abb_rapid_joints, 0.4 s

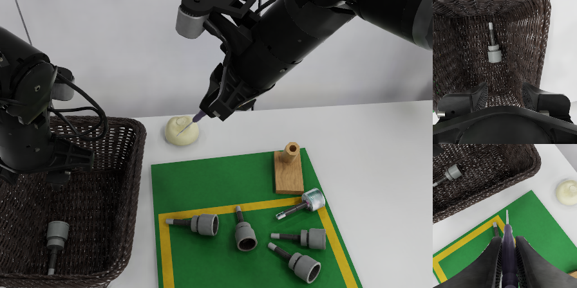R joints 25 104 -96 20 58 -41, 403 -61 253, 31 48 -82, 84 -54 0, 10. L joints -28 107 -86 20 63 -25, 399 168 157, 28 18 -94, 15 96 22, 47. Camera 5 -9 583, 70 -10 -71, -14 -99 0
T_ROB_R: MoveAbsJ [24.8,104.2,-95.7,19.9,57.6,-40.6], vmax, fine, tool0;
T_ROB_R: g_MoveTo 10.3;
T_ROB_L: MoveAbsJ [-28.2,107.3,-85.8,19.7,63.2,-24.8], vmax, fine, tool0;
T_ROB_L: g_MoveTo 46.7;

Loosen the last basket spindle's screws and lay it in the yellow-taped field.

T_ROB_R: MoveAbsJ [24.8,104.2,-95.8,19.9,57.5,-40.6], vmax, fine, tool0;
T_ROB_R: g_MoveTo 0.0;
T_ROB_L: MoveAbsJ [-27.6,109.1,-86.7,18.8,63.4,-30.8], vmax, fine, tool0;
T_ROB_L: g_MoveTo 47.0;
